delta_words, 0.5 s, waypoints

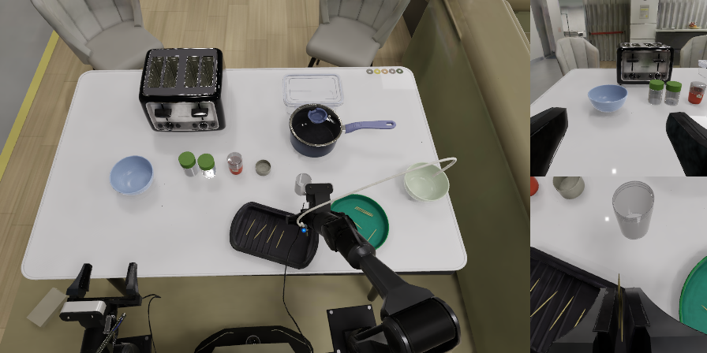R 124 883 336, -19 83 52, 98 15 13, 3. L -352 790 162, -4 7 100, 100 5 4, 82. Camera 975, 1 89 45, 100 -1 0

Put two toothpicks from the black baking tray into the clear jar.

R right 9 up 26 away 43 tipaway 17 ccw 4 tipright 1 close 3
